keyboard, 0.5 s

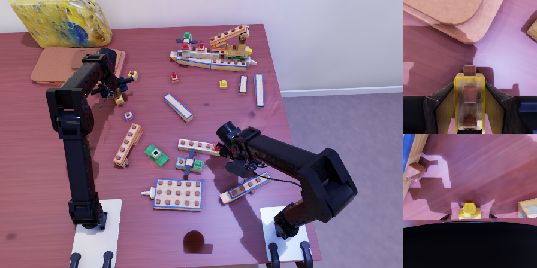R 139 834 346, 13 96 23, -89 1 46, 61. L -363 832 637, -11 97 24, 91 0 41, 31. Camera 851, 0 88 47, 100 0 0

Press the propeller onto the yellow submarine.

R> f1 x59 L> x31
